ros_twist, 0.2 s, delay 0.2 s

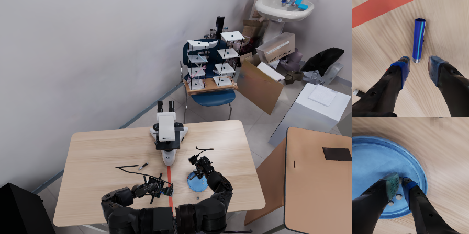R 299 -192 15, 0 1 -100, 54 -84 -1, 7. L 226 63 43, 12 -6 -99, -91 39 -14, 22. Camera -114 -37 1285, 56 -3 -83, -9 -100 -2

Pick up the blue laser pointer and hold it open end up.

right_twist: {linear: {x: 0.000, y: 0.000, z: 0.000}, angular: {x: 0.00, y: 0.00, z: 0.00}}
right_gripper: {position: 0.002}
left_twist: {linear: {x: 0.011, y: -0.016, z: -0.040}, angular: {x: -0.01, y: -0.01, z: -0.09}}
left_gripper: {position: 0.023}
